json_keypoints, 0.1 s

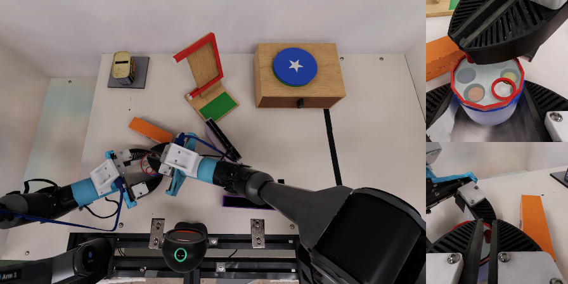R 254 138 70, 28 90 -33, 96 -30 0, 9. L 230 155 19, 44 -75 -50, -86 -51 0, 64. Camera 142 -26 585, 28 1 -96, 0 -100 -1
{"right": {"points": [220.4, 30.0, 108.9, 240.3, 142.5, 69.5, 267.8, 134.0, 69.5]}, "left": {"points": [178.0, 244.6, 78.8, 194.4, 133.6, 19.2, 266.6, 175.8, 19.1]}}

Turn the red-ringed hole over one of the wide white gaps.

{"right": {"points": [216.4, 25.7, 109.2, 239.3, 136.9, 68.7, 261.3, 129.9, 68.6]}, "left": {"points": [176.4, 245.4, 75.6, 196.7, 138.4, 13.7, 258.9, 174.8, 13.1]}}
